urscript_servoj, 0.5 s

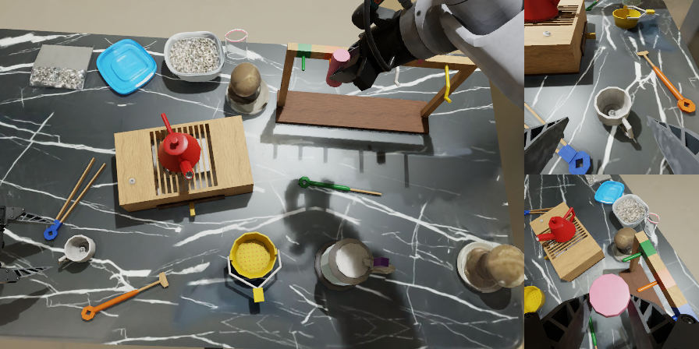R joints 26 -51 -41 -71 78 32 53, 533 -137 291, 15 50 -85, 90 -43 -10, 30. L joints 77 -6 -34 -68 -49 -40 -68, 250 395 65, 11 -76 -64, -99 -15 0, 82. Camera 164 3 854, 30 -3 -95, 3 -100 4
servoj([0.4592, -0.8924, -0.7145, -1.2436, 1.3644, 0.5518, 0.9182]) # right
rq_move(164) # right
servoj([1.3493, -0.1108, -0.5940, -1.1866, -0.8491, -0.6922, -1.1857]) # left
rq_move(2) # left

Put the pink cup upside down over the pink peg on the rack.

servoj([0.4919, -0.8362, -0.7353, -1.1721, 1.3465, 0.5681, 0.9461]) # right
rq_move(202) # right
rq_move(0) # left
